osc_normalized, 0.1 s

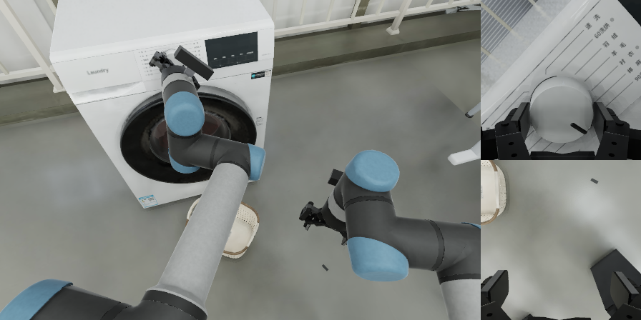R 329 -242 607, 0 2 -100, -66 -75 -2, 85. L 829 18 807, 97 -2 -24, -19 -70 -69, 52. Camera 155 31 1273, 55 -17 -82, -29 -96 0

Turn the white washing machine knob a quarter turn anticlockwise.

[0.000, 0.000, 0.000, 0.000, 0.000, 0.000, -1.00, -0.001, 0.002, 0.000, 0.000, 0.000, 0.000, -0.23]
